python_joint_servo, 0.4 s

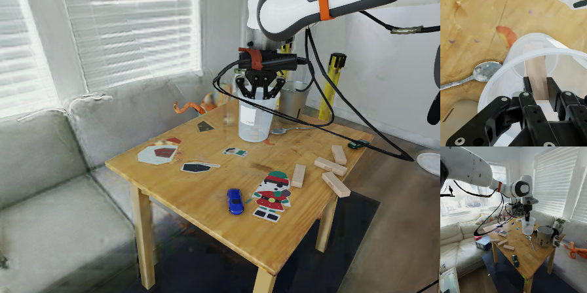R joints -3 16 -3 -91 -3 110 56, 655 -81 97, 3 -6 -100, 87 50 -1, 24. Camera 323 605 420, 48 -71 -52, -83 -56 0
arm.servo_j([-0.052, 0.287, -0.054, -1.591, -0.054, 1.924, 0.972])
arm.gripper.move(0.024)

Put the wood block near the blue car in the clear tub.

arm.servo_j([-0.053, 0.290, -0.054, -1.581, -0.054, 1.921, 0.971])
arm.gripper.move(0.000)
